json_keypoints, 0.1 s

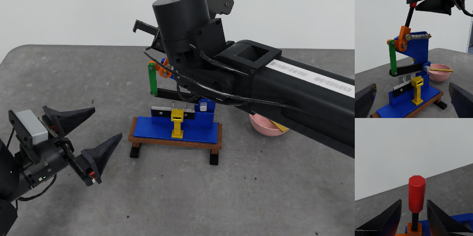R 440 -22 315, 95 5 -32, -8 -92 -38, 27. L 314 121 211, 68 -74 1, -74 -68 0, 80. Camera -39 -9 618, 67 0 -74, 0 -100 0
{"right": {"points": [326.4, -28.2, 353.5, 441.7, 0.0, 324.3, 438.1, -43.5, 306.2]}, "left": {"points": [233.2, 209.8, 210.2, 277.5, 87.6, 210.9, 351.2, 155.1, 210.7]}}

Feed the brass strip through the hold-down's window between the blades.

{"right": {"points": [325.2, -30.2, 358.4, 441.7, -4.8, 331.2, 437.2, -48.5, 312.9]}, "left": {"points": [233.2, 209.8, 210.1, 277.3, 87.5, 210.8, 351.2, 155.2, 210.7]}}
